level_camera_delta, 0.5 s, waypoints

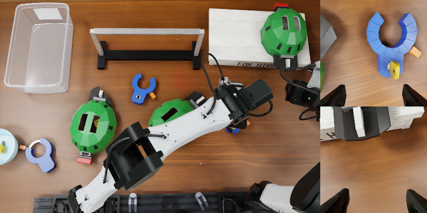R 435 791 318, 2 81 59, 98 11 -19, 59. L 205 793 226, 18 97 18, 98 -15 -16, 58. Camera 894, 0 95 31, 100 0 0

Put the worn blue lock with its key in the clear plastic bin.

R500500500500500500501 L547542495504500508501
